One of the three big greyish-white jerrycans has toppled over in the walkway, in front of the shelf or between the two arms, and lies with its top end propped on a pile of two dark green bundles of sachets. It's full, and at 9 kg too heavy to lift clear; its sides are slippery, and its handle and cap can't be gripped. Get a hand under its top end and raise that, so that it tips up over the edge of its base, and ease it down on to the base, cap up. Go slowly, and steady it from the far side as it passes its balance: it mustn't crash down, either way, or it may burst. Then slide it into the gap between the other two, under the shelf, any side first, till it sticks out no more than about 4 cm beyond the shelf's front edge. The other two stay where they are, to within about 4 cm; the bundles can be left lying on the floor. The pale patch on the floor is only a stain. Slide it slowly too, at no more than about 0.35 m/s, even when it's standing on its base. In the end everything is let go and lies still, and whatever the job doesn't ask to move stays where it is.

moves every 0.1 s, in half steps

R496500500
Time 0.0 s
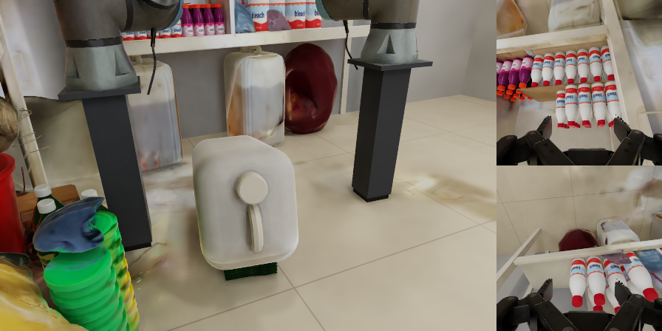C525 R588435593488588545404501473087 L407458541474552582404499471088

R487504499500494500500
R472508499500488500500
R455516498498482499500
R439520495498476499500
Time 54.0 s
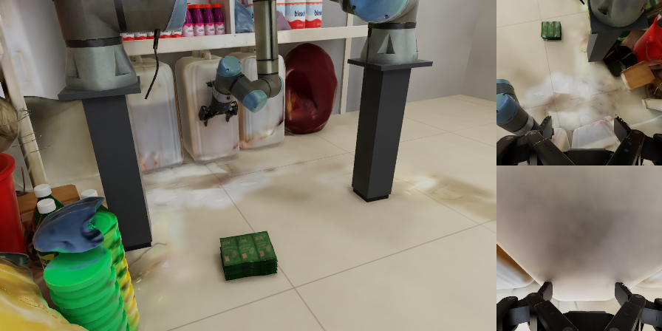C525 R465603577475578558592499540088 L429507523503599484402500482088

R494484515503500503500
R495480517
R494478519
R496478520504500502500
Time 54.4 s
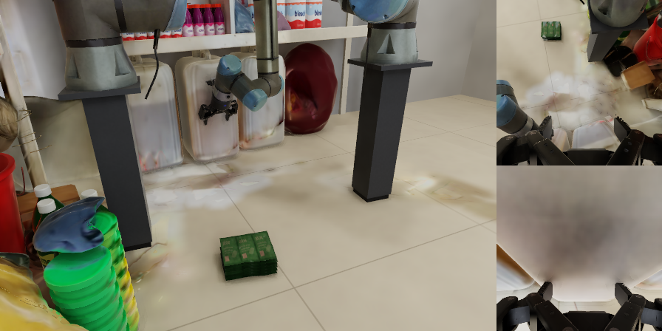C525 R465602578475577558592500540088 L429507523503599484402500482088

R493478521
R490472528505498504500
R492478523505498504500
R487468534505498504500
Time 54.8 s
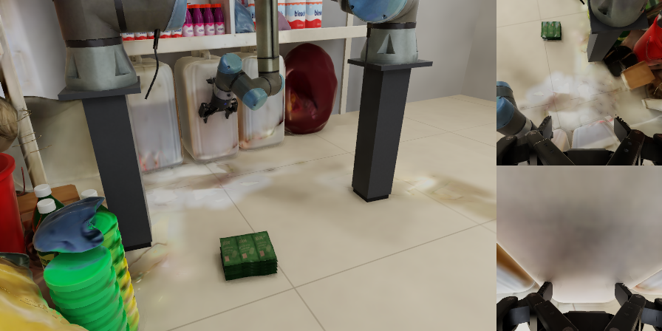C525 R465601579474577558591500541088 L429507523503599484402500482088

R490476524
R487470534505498502500
R492478523
R488468532505498504500
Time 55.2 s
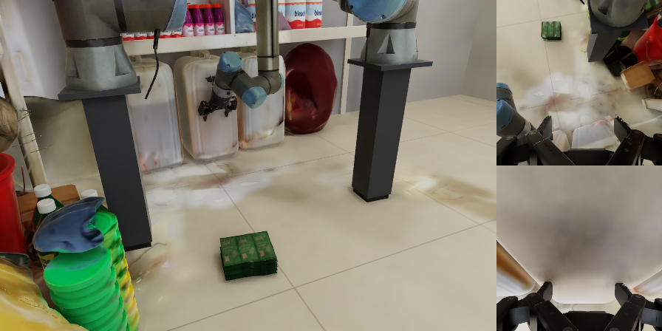C525 R464599581473576559591499542088 L429507523503599484402500482088

R492478518
R489470530505500504500
R493484516
R490478522
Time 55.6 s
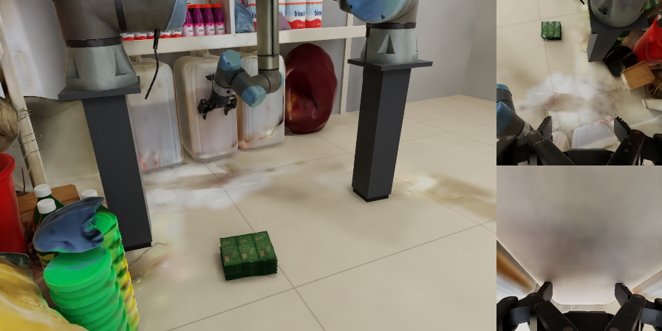C525 R464598583473576559591500542088 L429507523503599484402500482088

R495486511
R493482516
R500500500500500500500
hold
R501500498
R502498496
hold
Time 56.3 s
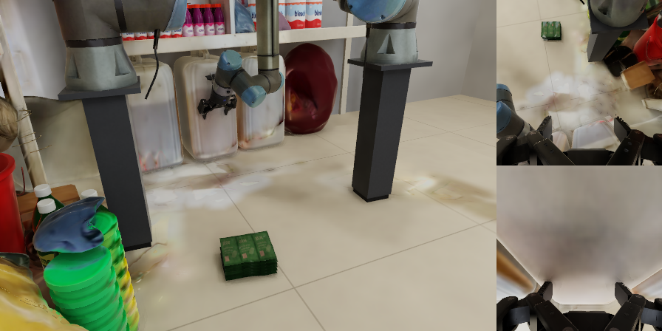C525 R464597583472576559591500542088 L429507523503599484402500482088

hold
hold
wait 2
R503488493
R506478485
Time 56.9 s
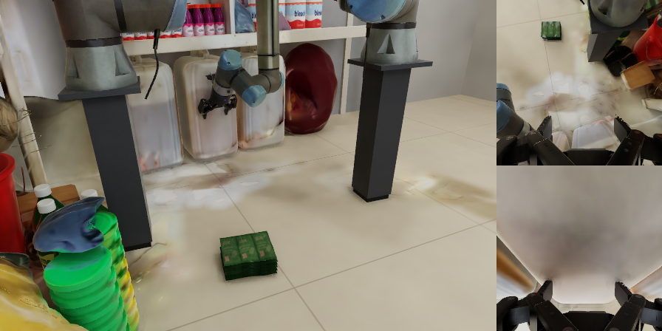C525 R464596582472576559591500542088 L429507523503599484402500482088

R518454460496500498500
R526438441493500497500
R537424420485500494500
R539420415484500493500
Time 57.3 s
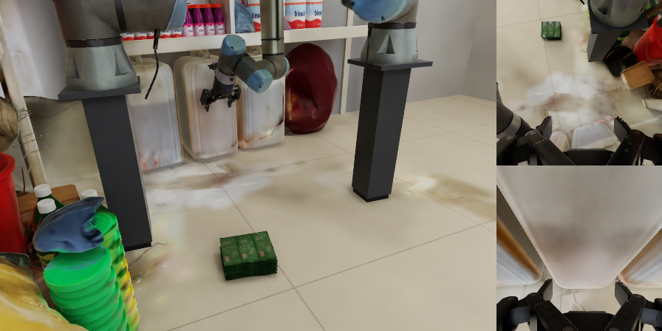C525 R469585571474579555591500542088 L429507523503599484402500482088

R543418407480500491500
R543418406480500491500
R528448440487500494500
R511476474
